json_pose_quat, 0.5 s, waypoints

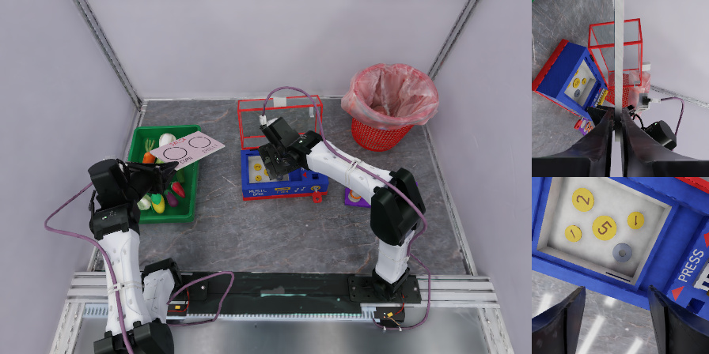R 331 -10 132, 46 24 -86, 45 -89 0, 60. L 264 277 265, 88 -23 -42, 40 -11 91, 6. Camera -159 7 949, 49 3 -87, 1 -100 -3
{"right": {"position": [0.331, -0.010, 0.132], "rotation": [0.064, -0.937, -0.225, -0.261], "gripper": 0.060}, "left": {"position": [0.264, 0.277, 0.265], "rotation": [0.425, 0.669, 0.513, 0.331], "gripper": 0.006}}

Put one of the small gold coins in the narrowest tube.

{"right": {"position": [0.340, 0.017, 0.133], "rotation": [0.068, -0.933, -0.208, -0.286]}, "left": {"position": [0.263, 0.279, 0.268], "rotation": [0.424, 0.666, 0.517, 0.333], "gripper": 0.000}}
